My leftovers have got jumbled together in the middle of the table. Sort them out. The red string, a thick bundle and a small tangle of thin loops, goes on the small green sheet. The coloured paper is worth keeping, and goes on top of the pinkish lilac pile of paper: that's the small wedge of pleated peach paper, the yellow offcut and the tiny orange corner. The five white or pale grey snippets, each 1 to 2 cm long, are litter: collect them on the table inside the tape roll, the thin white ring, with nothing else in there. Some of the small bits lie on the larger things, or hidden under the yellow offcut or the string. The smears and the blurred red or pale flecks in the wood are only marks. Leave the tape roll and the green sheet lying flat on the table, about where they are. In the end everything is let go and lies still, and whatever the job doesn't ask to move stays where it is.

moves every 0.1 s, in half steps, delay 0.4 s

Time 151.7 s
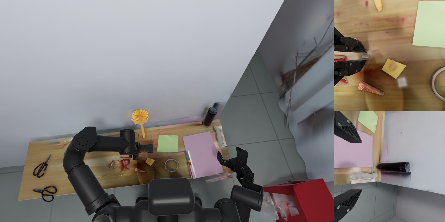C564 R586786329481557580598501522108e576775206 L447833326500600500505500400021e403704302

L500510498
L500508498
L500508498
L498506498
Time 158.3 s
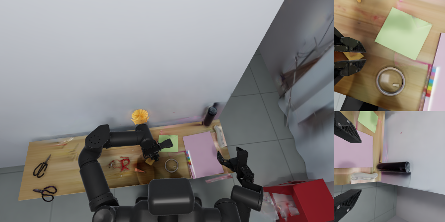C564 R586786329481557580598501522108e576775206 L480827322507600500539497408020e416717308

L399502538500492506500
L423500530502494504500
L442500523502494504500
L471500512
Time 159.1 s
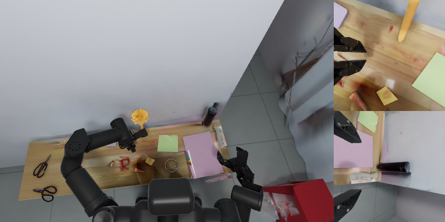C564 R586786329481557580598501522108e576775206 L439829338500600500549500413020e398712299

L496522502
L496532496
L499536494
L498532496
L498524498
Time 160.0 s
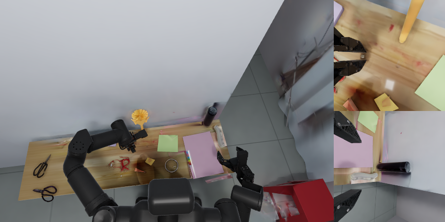C564 R586786329481557580598501522108e576775206 L439836338500600500550501413020e400715300

hold
hold
L500502498498500498485
L500502498498500498485
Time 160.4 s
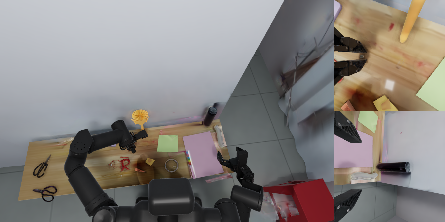C564 R586786329481557580598501522108e576775206 L438838338500600500550501413020e400716300

L498500500500500500491
hold
hold
hold
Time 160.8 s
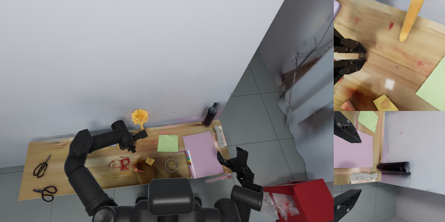C564 R586786329481557580598501522108e576775206 L439838338500600500550500413011e400716300

L498488500
L498476500
L510458499
L520448496
L520464504
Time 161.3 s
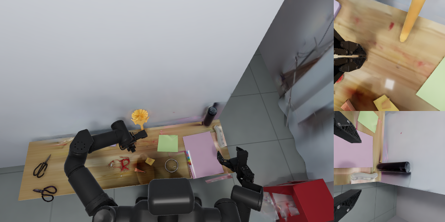C564 R586786329481557580598501522108e576775206 L438837338500600500550500413007e400716300

L510486505
L504496500
L504498500
L504498500
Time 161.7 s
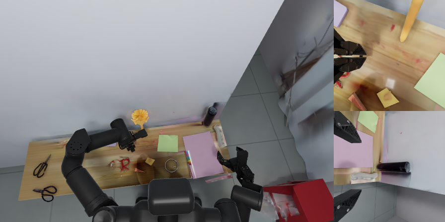C564 R586786329481557580598501522108e576775206 L439831337500600499550499413007e399712299

L504498500
L504498500
L504498500
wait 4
L521496494500506500500
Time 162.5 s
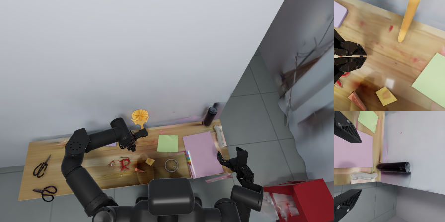C564 R586786329481557580598501522108e576775206 L440829337500600500550500413007e399712299

L539492487502512498500
L570488480502522496500
L587486473500526496500
L605488467500530496500
L609492465502534494500
L614498459500536494500
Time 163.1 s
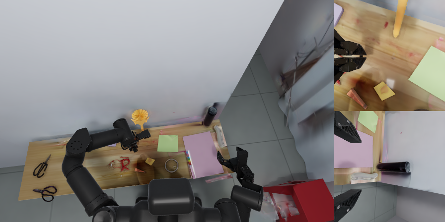C564 R586786329481557580598501522108e576775206 L444829336501600500546500411007e400711300

L612502459500534496500
L614502459502534494500
L612502459502534494500
L612504459500534496500
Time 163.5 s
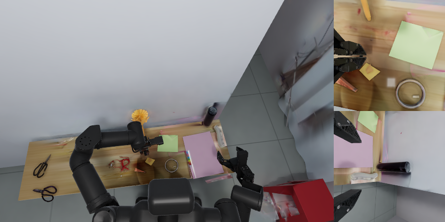C564 R586786329481557580598501522108e576775206 L467826329505600501523500403007e410711306

L614504459500534496500
L591522469500532494500
L570540476500532494500
L527548484500520500500
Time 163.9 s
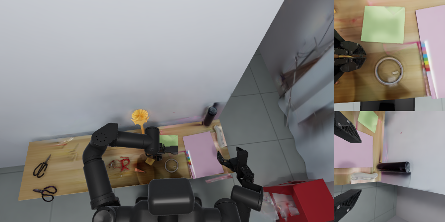C564 R586786329481557580598501522108e576775206 L490826322508600501499502400007e425712312

L505546488500508500500e508542495
L494528498e494534496
L497512492
hold
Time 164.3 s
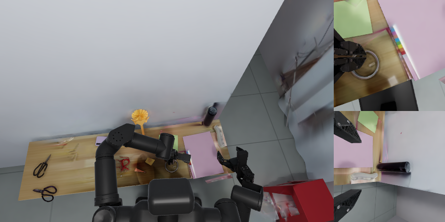C564 R586786329481557580598501522108e576775206 L508830317513599500476503403007e439715314

hold
hold
hold
hold
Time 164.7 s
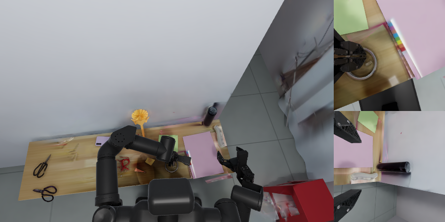C564 R586786329481557580598501522108e576775206 L508834316513599500474504404007e439719313

hold
L500500500498500502527
L500500500498500502527
L498476502502502500520
L492454501502502500507e476484500
L455454508501524506500e464456501
L421468508501544510500
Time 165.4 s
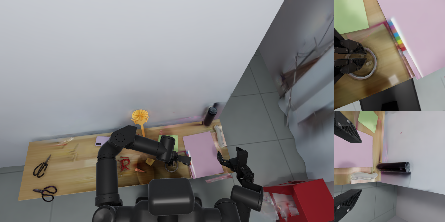C564 R586786329481557580598501522108e576775206 L508835315512599499474502403020e439719313

L385490513503550516500
L370502515503550516500
L372506514503544516500
L381506510503540516500
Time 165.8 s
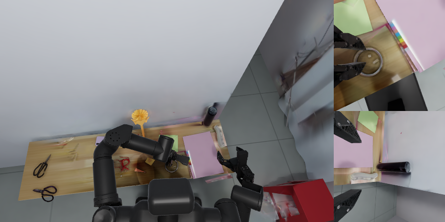C564 R586786329481557580598501522108e576775206 L503828316510599499462503407033e435714313

L411504507501530512500e469472487
L431502506499520510500e473484490
L466502501500510504500
L486500501
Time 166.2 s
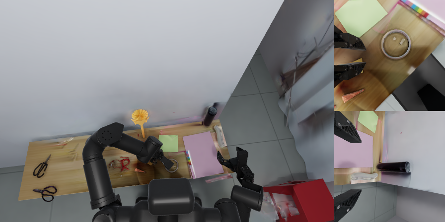C564 R586786329481557580598501522108e576775206 L480828319501600500432500427033e426700312

hold
hold
hold
hold
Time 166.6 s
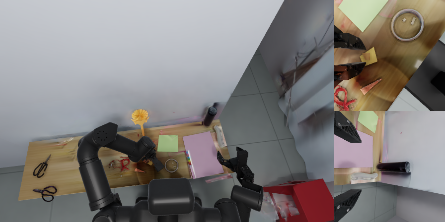C564 R586786329481557580598501522108e576775206 L469829320496600501423497436033e422697310

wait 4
L498512500
L498524500
L498534498
L498536496
L498532496
L498526496
L500518498
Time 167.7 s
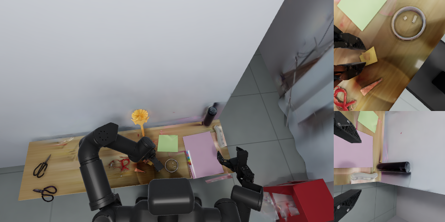C564 R586786329481557580598501522108e576775206 L469831321496600501423497436033e422698310

L500512498
L502506500
Le494510500
Le492510499
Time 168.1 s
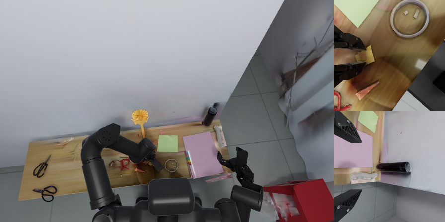C564 R586786329481557580598501522108e576775206 L468837320495600501423497436033e423702311

hold
hold
L500502498500498500481
L500502498500500500480
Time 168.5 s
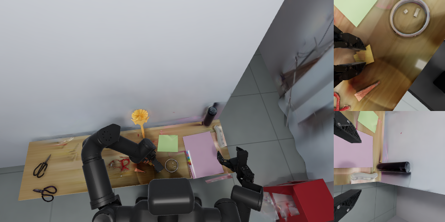C564 R586786329481557580598501522108e576775206 L468837320495600501423497437033e423704311

L500502498500500500485
L498504496498500502493
L498504496
L498504496
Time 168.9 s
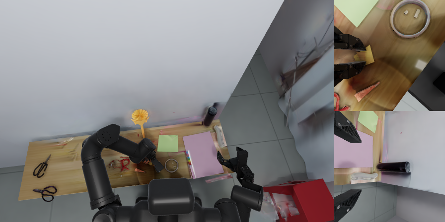C564 R586786329481557580598501522108e576775206 L469837320496600501423497436025e423704311

L496492496
L496480496500500500506
L506460500
L513448507
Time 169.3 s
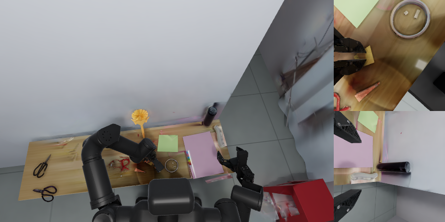C564 R586786329481557580598501522108e576775206 L469837321495600501423497436018e423704311

L515464509e488484495
L505486506e488498497
hold
L502498496
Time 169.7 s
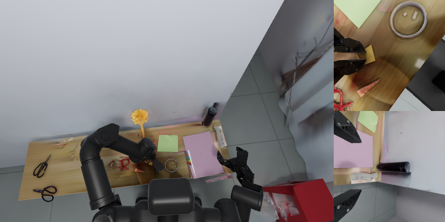C564 R586786329481557580598501522108e576775206 L469832320495600500423496436018e422701311

L502498496
hold
hold
hold
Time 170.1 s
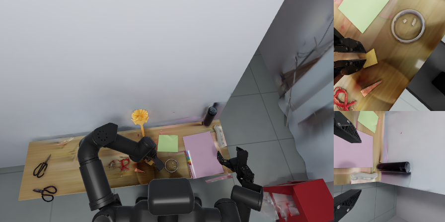C564 R586786329481557580598501522108e576775206 L470829321495600501423497436018e421699310

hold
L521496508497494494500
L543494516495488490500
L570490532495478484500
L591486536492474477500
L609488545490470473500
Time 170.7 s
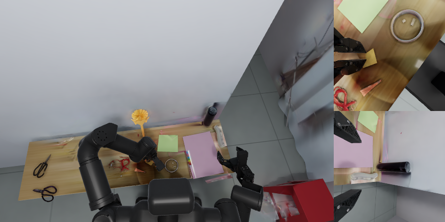C564 R586786329481557580598501522108e576775206 L471829321496600500424497436018e421700310

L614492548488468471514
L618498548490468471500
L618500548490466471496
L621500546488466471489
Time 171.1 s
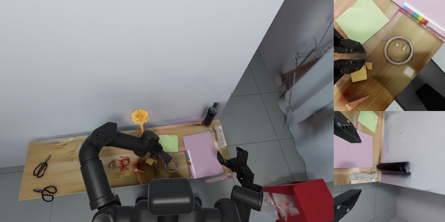C564 R586786329481557580598501522108e576775206 L486827326509599495435502424014e422705311

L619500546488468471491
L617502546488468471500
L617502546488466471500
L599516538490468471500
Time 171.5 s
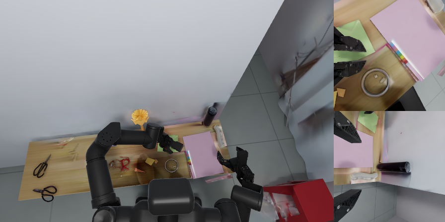C564 R586786329481557580598501522108e576775206 L510826336531595492456507411020e428715312

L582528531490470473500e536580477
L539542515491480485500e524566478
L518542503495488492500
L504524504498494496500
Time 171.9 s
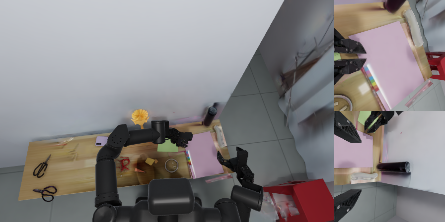C564 R586786329481557580598501522108e576775206 L531826344549587493477506403015e436726312

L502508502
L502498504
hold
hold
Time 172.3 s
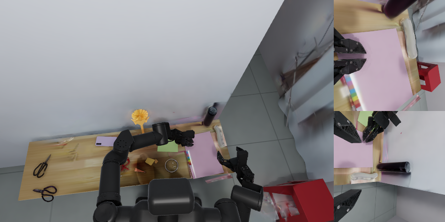C564 R586786329481557580598501522108e576775206 L542833348561579497492503400015e442739308

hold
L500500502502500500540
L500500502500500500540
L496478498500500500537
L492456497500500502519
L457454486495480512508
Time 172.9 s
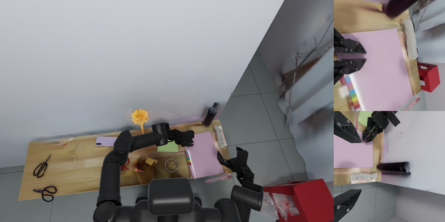C564 R586786329481557580598501522108e576775206 L542834348562579498492503400020e441739308

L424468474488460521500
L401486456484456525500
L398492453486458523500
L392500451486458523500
